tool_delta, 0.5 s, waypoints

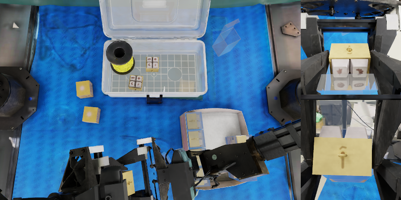R -75 454 -77, -99 -2 -15, -15 -3 99, 51. L -52 417 -76, 55 83 6, 15 -2 -99, 41. Camera 678, 0 98 20, 100 0 0

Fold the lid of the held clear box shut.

R500500500500500500489 L494500501501502501489
